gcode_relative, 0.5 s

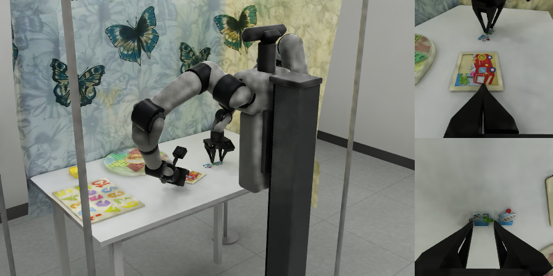R 342 -94 18, 0 2 -100, 18 98 2, 40. L 281 127 16, 31 -79 -53, -94 -35 -3, 0. Camera -1113 1165 818, 72 -60 -34, -64 -77 0

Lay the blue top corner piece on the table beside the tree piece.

T1 G91 G1 X-4.9 Y69.9 Z2.5 A2.1 B0.3 C10.1 S0.0
T2 G91 G1 X0.0 Y0.0 Z0.8 A0.1 B-0.1 C-0.1 S0.0
